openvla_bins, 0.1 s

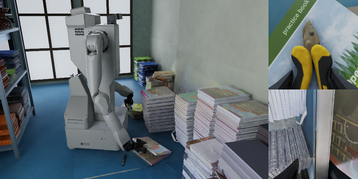R 96 484 1763, 74 14 66, -28 95 12, 41. L -77 198 2489, -14 68 72, 96 -9 27, 55. Camera 1159, 0 -94 -34

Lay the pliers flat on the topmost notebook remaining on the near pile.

127 129 128 128 128 129 181 128 128 128 128 127 128 41
